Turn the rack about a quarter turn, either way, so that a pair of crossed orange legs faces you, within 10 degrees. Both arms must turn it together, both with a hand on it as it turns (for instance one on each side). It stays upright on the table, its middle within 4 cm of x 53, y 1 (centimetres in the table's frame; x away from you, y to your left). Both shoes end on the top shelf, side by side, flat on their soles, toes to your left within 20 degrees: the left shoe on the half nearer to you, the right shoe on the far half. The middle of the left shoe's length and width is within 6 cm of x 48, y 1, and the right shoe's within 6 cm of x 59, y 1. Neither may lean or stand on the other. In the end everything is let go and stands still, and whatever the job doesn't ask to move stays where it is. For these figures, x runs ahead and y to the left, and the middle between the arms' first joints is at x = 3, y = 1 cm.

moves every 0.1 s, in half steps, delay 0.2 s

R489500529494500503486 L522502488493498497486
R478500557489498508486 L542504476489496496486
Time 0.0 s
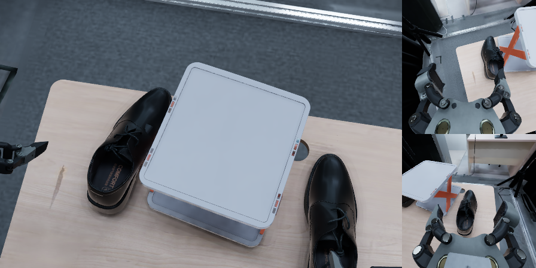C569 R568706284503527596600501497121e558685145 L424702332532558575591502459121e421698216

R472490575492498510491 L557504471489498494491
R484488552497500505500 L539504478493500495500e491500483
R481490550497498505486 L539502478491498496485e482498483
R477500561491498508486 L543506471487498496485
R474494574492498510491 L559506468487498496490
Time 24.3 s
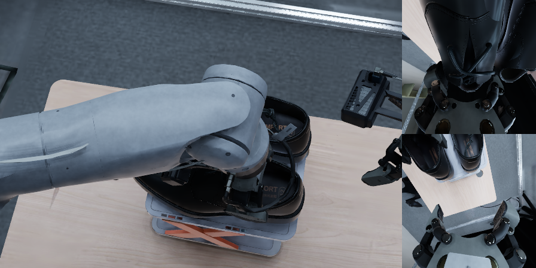C569 R565681315465592520548499588120e615629229 L524699304522597496527498596095e434629284

L502510498
L499506496498500500514
L498504492498500500514
L498474492504500489512e469524498
L499446494510500480500e444522497
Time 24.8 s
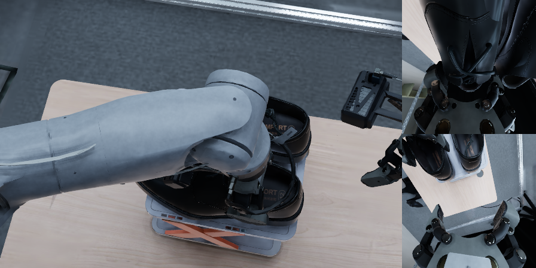C569 R565682315465592520548500588120e615627229 L525702304522597495526499597100e434633284

L497454496507500482500
L489456494509502482500
Re500486498 L476448494514500477500
Re500484498 L479462496509500484500e443516489
L462476493509500486508e437524482
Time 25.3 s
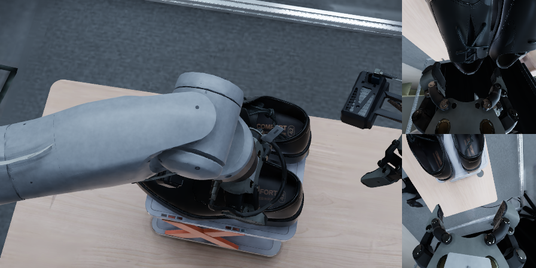C569 R565682315465592519548500588120e615627229 L524692303535594502526488596107e425635283

L449482489511500484508
L444482493511500486505
L468492492505500493500
L472496493503500493507
L472496493505500493507
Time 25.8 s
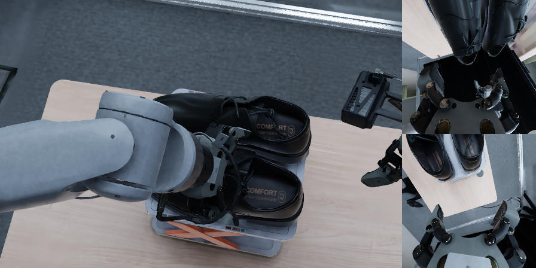C569 R565682315465592520548500588120e615625229 L515682303549586513522473594114e407637279

L468498494505500495500e461518477
L476498492503500495500e468518480
L478500494501500496500
L482502493501500496500
Re500488498 L485504495502502498500
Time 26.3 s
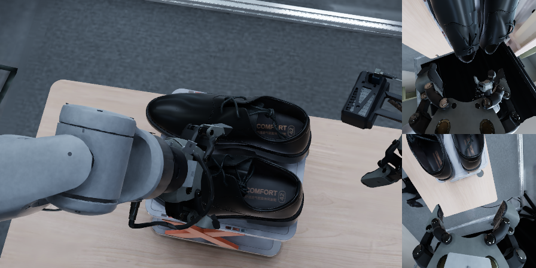C569 R565682315465592519548500588120e615625229 L508678303555582518520466592120e398639274

Re500486498 L485504495502502498500
L485502495502500498500
L487504494
L493506495
L497508494
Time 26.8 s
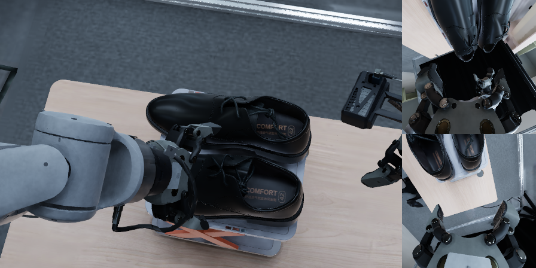C569 R565682315465592520548500588120e614623229 L505677302557579521519463591120e393639271

L499508494
L497508494
L497506496
L500506498
L500504498
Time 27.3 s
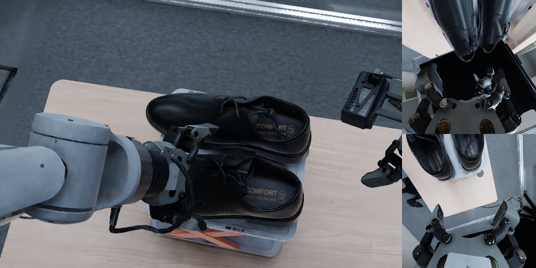C569 R565682315465592519548500588120e614623229 L504677302557579521519463591120e392639270

hold
hold
hold
hold
hold
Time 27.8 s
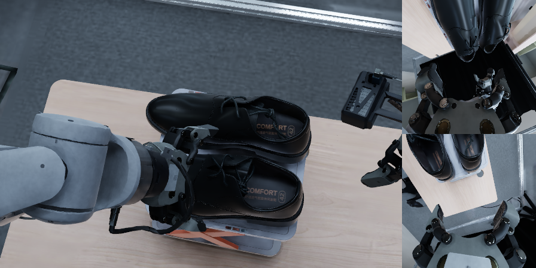C569 R565682315465592519548500588120e614623229 L504678302557580520519463591120e392639270

hold
hold
hold
hold
hold
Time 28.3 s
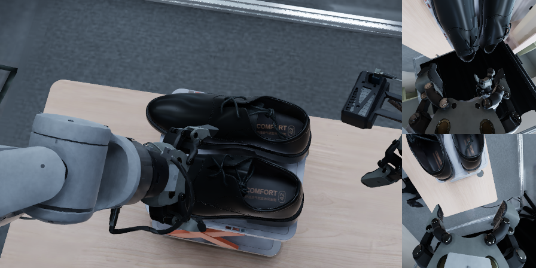C569 R565682315465592519548500588120e614623229 L504678302557580520519463591120e392639270

hold
hold
hold
hold
hold
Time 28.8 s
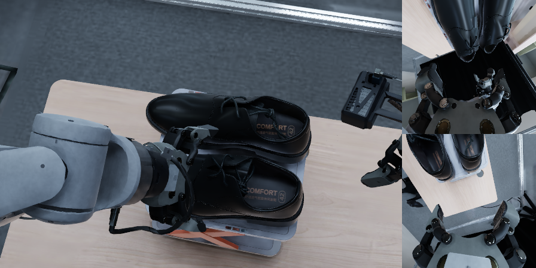C569 R565682315465592519548500588120e614623229 L504678302557580520519463591120e392639270

done
